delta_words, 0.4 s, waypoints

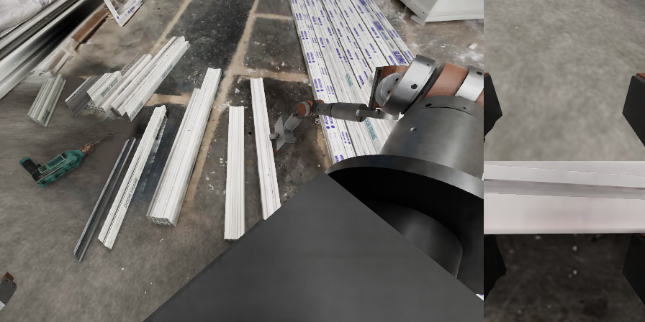R 169 904 714, -27 96 13, -4 -15 99, 72. L -721 762 70, -48 67 56, 76 1 64, 72. Base. Head -40 56. Camera 943, 0 83 56, 100 0 0

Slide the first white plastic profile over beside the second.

R left 11 near 1 cw 1 open 1 L right 0 B500500500 E501500
